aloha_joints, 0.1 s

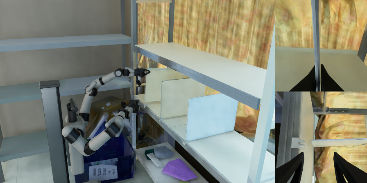R joints 46 163 102 -110 47 25 9, 570 117 53, 76 65 0, 0 0 100, 45. L joints 26 159 85 -64 -32 -30 -31, 685 174 294, 100 5 -5, -5 100 -5, 5. Torso joints 298. Base. Camera -78 -1690 855, 31 88 -34, 94 -34 0
[0.457, 2.783, 1.490, -1.116, -0.558, -0.516, -0.537, 0.05, 0.795, 2.837, 1.780, -1.926, 0.821, 0.441, 0.154, 0.50, 0.298, 0.000, 0.000, 0.000]

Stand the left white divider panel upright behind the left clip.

[0.461, 2.782, 1.492, -1.135, -0.560, -0.506, -0.539, 0.00, 0.795, 2.837, 1.780, -1.926, 0.820, 0.441, 0.153, 0.52, 0.298, 0.000, 0.000, 0.001]
